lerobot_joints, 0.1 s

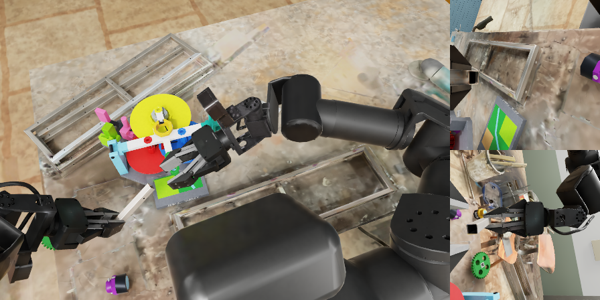R joints -60 -53 64 -122 -71 27 34, 340 38 269, -14 95 -29, 98 9 -19, 41. L joints 63 93 66 -136 -107 -45 38, 304 179 215, 2 -70 -72, 95 24 -21, 15. Camera 12 44 877, 48 -18 -86, -35 -94 0
{"right_j1.pos": -59.8, "right_j2.pos": -53.1, "right_j3.pos": 64.5, "right_j4.pos": -121.9, "right_j5.pos": -71.3, "right_j6.pos": 27.4, "right_j7.pos": 33.8, "right_grip.pos": 38, "left_j1.pos": 63.0, "left_j2.pos": 93.3, "left_j3.pos": 65.7, "left_j4.pos": -136.4, "left_j5.pos": -107.2, "left_j6.pos": -45.0, "left_j7.pos": 38.5, "left_grip.pos": 14}

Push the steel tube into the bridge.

{"right_j1.pos": -59.8, "right_j2.pos": -53.1, "right_j3.pos": 64.5, "right_j4.pos": -121.9, "right_j5.pos": -71.3, "right_j6.pos": 27.4, "right_j7.pos": 33.8, "right_grip.pos": 38, "left_j1.pos": 63.8, "left_j2.pos": 94.7, "left_j3.pos": 65.2, "left_j4.pos": -134.4, "left_j5.pos": -110.3, "left_j6.pos": -40.4, "left_j7.pos": 42.4, "left_grip.pos": 0}
